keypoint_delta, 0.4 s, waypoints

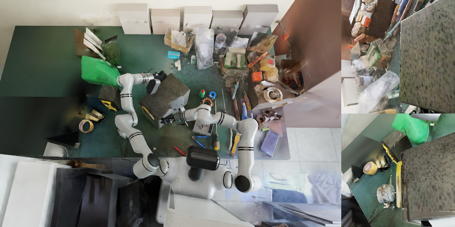R -55 1164 307, -64 76 10, 63 44 65, 0. L -37 1162 587, 65 65 39, -46 75 -48, 0. Camera 1403, -1 96 28, 100 1 0

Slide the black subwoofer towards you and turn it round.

R498502499494494507495496504 L523501492506502486508502484
